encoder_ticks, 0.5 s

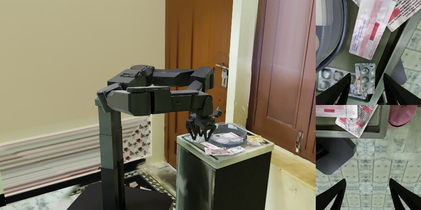R joints -112 48 112 -99 -104 3 83, 548 -234 130, 0 0 -100, 77 -64 0, 73. L joints 91 -7 -96 105 111 73 -62, 495 -46 37, 8 -5 -100, -41 -91 1, 53. Torso joints 140. Base. Camera 795 -1678 804, -28 90 -34, 96 30 0
772,2594,3318,921,869,2078,2992,73,3084,1973,960,3245,3314,2878,1339,53,140,0,0,2048

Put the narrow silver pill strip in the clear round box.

772,2594,3318,921,869,2078,2992,73,3068,1973,953,3245,3309,2876,1349,53,140,0,0,2048
